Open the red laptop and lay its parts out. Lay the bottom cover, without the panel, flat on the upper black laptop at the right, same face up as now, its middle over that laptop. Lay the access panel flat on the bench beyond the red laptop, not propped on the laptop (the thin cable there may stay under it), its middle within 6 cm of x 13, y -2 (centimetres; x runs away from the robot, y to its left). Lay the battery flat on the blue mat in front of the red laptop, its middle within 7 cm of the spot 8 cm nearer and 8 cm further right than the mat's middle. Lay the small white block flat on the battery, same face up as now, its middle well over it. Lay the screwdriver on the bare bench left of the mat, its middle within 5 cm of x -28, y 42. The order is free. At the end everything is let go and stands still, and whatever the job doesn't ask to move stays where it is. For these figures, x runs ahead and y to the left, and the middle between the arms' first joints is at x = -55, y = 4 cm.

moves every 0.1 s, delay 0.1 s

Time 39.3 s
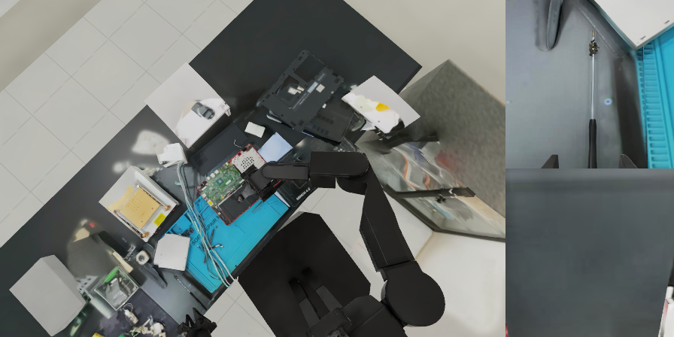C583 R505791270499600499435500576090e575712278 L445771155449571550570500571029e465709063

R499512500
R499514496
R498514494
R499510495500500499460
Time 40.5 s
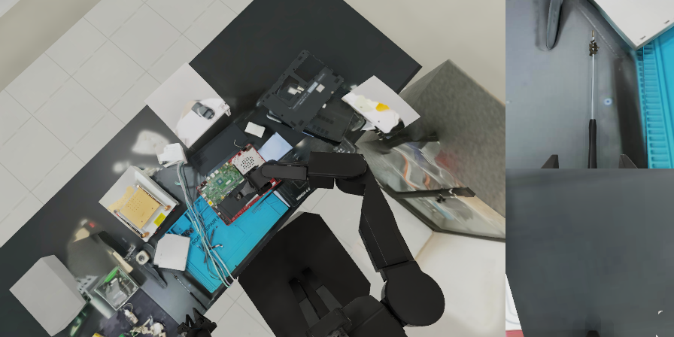C583 R504794272498600500436498577000e574713278 L445771155449571550570500571029e465709063

R502506496
R501504497
R500501498
R500494498
R499487499
R499477499
R498469498
R499475503
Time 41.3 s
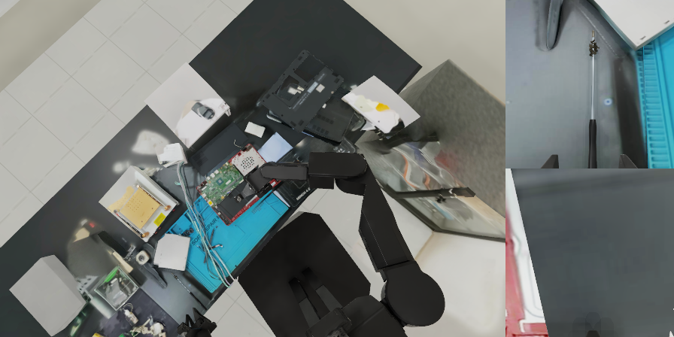C583 R505791269501600499436502577000e574712278 L445770155449571550570500571029e465709063

R499486505
R500494503
R500495502
R500495502
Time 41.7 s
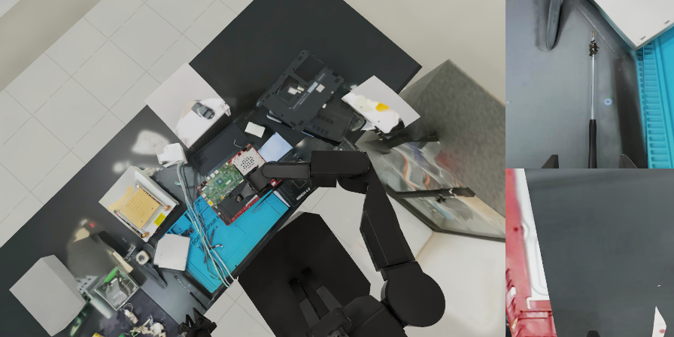C583 R504787269500600500435500576000e575710279 L445770155449571550570500571029e465709063

R499496503
R499496503
R499497502
hold
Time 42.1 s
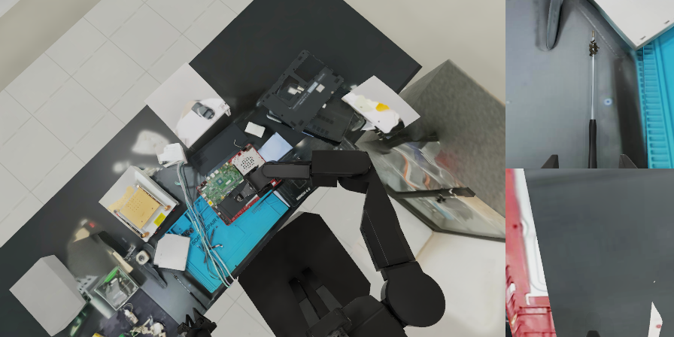C583 R504786270499600500436500576000e575709279 L445770155449571550570500571029e465709063

hold
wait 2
R498501503500499500540
R496502505500497500540
R495504508500497499540
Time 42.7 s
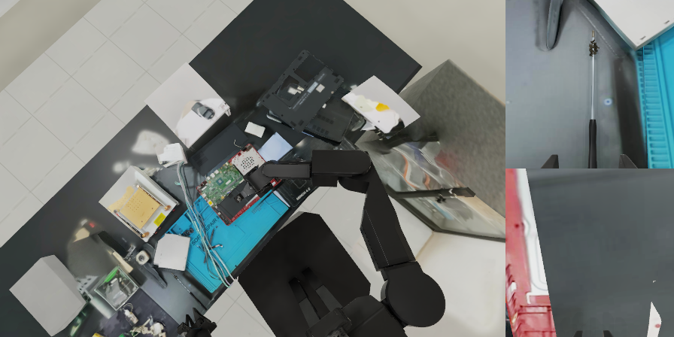C583 R504786270499600499435500576019e575709279 L445770155449571550570500571029e465709063

R494505510501497499540
R491507506501497500540
R492508503501497499535
R496510501501498499518
